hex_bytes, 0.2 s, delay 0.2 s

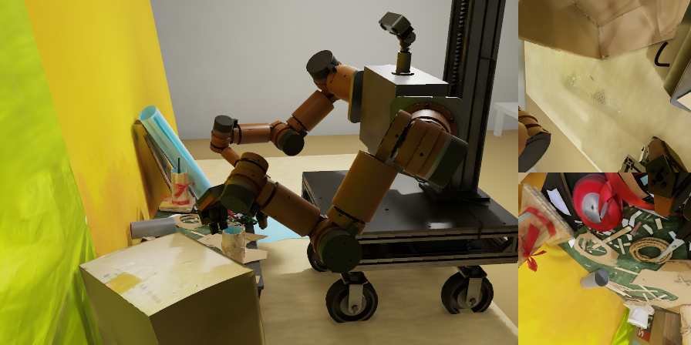R -56 869 1963, -60 68 -43, -43 18 88, 97, tips -94 -63 158, -137 -164 150, -114 -185 147, -38 -90 42, -19 -109 35. L -40 727 1492, 54 80 -26, -79 59 19, 151, tips -95 46 167, -181 205 114, -158 229 110, -37 91 42, -19 109 34. Camera 911, 0 34 94, 100 0 0

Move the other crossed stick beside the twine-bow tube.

7F180780D8008008005B780080080080080080080080080080080080080080080080080080080080080001B800800800800800800800800800800800800800800800
